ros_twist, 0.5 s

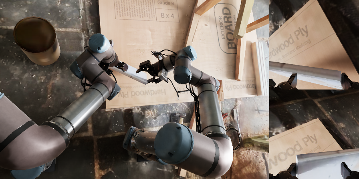R 404 -236 140, -21 53 -82, 54 76 36, 88. L 457 -94 141, -6 -41 -91, 42 81 -40, 88. Camera 189 101 1136, 14 -28 -95, -4 -96 28

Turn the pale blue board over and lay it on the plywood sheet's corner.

right_twist: {linear: {x: -0.009, y: -0.001, z: 0.008}, angular: {x: 0.07, y: 0.22, z: 0.25}}
right_gripper: {position: 0.088}
left_twist: {linear: {x: -0.043, y: 0.007, z: 0.012}, angular: {x: 0.07, y: 0.22, z: 0.24}}
left_gripper: {position: 0.087}
